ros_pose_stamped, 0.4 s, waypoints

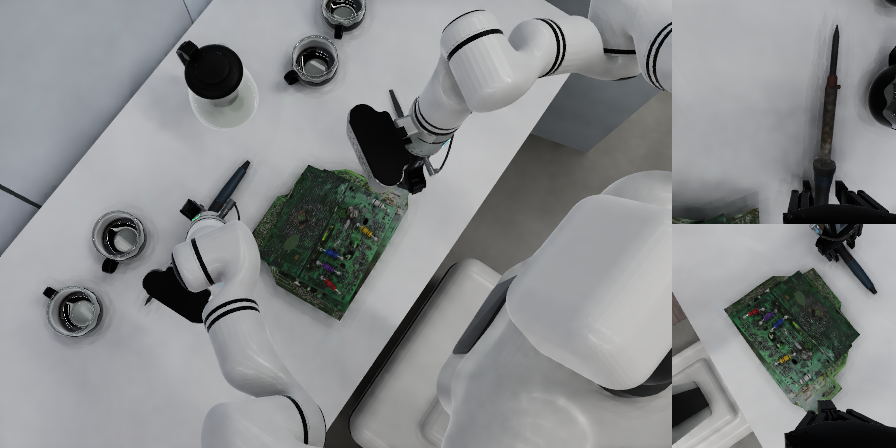R 270 -118 141, 9 15 -98, 86 -52 0, 0. L 485 75 22, 36 -18 -91, 93 4 36, 26. Camera 187 144 1024, 12 -17 -98, -82 -57 0
right_pose: {position: {x: 0.2696, y: -0.1178, z: 0.1409}, orientation: {x: -0.868, y: -0.489, z: -0.076, w: 0.043}}
right_gripper: {position: 0.0000}
left_pose: {position: {x: 0.4849, y: 0.0752, z: 0.0219}, orientation: {x: 0.688, y: 0.695, z: 0.067, w: 0.196}}
left_gripper: {position: 0.0260}

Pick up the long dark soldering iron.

right_pose: {position: {x: 0.2697, y: -0.1178, z: 0.1409}, orientation: {x: -0.868, y: -0.490, z: -0.076, w: 0.043}}
left_pose: {position: {x: 0.4854, y: 0.0743, z: 0.0203}, orientation: {x: 0.690, y: 0.694, z: 0.067, w: 0.195}}
left_gripper: {position: 0.0000}
